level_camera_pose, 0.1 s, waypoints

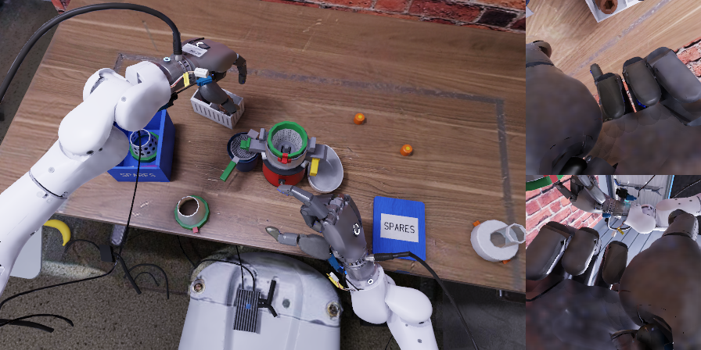R 28 603 170, -93 4 38, -25 68 -69, 69, tips -60 -124 233, -59 -205 234, -20 -138 138, 3 -141 131, 16 -149 122. L -57 640 430, 17 98 -2, 12 0 99, 55, tips -76 140 214, -76 205 215, -36 150 119, -14 155 117, 2 161 108. Camera 810, 0 93 36, 100 0 0
R507651292407504538475568431069t500500500i500500500m500500500r500500500l500500500 L486660357517598498512500599055t500500500i500500500m500500500r500500500l500500500

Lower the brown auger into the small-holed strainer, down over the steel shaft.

R507651292408504538475568431073i500501500 L478665364517598500501500600044t502504500i502495500
